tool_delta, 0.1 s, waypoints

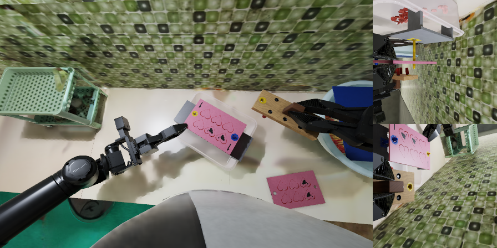R 266 369 133, -76 43 49, 54 0 84, 18. L -36 458 114, 89 0 45, 0 -100 -1, 5. Camera 607, -6 96 26, 100 6 0

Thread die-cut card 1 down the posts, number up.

R500500500500500500482 L500488499500500500495
